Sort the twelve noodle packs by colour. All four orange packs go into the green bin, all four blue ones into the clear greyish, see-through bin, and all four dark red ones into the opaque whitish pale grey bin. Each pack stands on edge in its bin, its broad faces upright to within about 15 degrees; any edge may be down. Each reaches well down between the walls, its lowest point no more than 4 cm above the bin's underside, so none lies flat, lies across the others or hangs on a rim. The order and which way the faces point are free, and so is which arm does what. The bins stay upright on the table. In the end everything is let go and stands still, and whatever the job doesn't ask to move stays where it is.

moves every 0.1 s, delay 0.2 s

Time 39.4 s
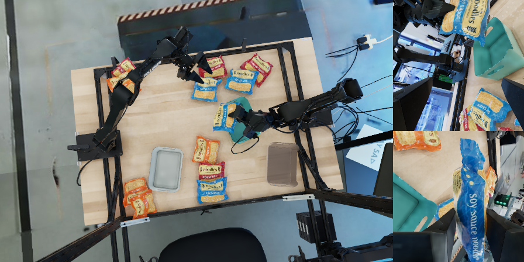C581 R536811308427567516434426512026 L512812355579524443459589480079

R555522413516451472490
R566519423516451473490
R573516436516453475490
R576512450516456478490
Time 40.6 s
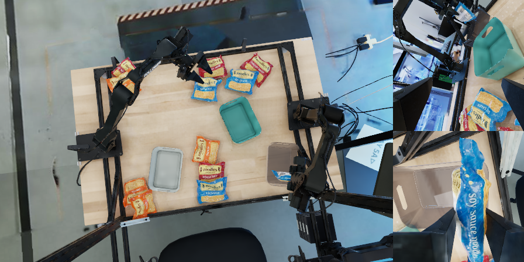C581 R598823251502600506484506402026 L512812355579524443459589480079

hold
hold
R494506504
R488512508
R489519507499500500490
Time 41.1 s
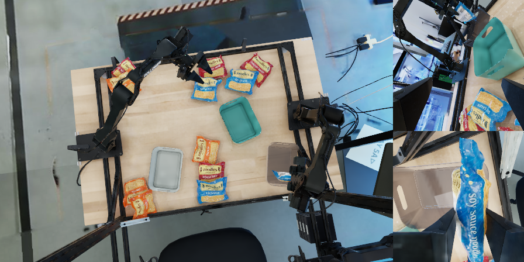C581 R598824251503600506484507402026 L512812355579524443459589480079

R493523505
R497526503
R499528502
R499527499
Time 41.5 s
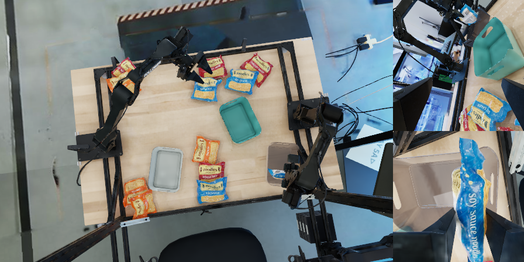C581 R595831253503600505484506401026 L512812355579524443459589480079

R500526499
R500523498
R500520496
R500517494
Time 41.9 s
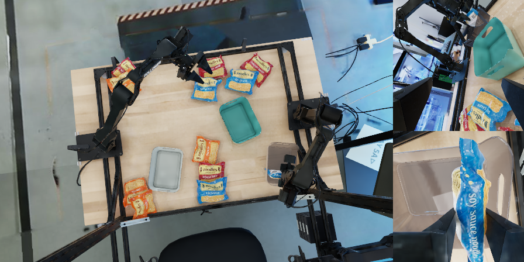C581 R594842253503600505484506401026 L512812355579524443459589480079

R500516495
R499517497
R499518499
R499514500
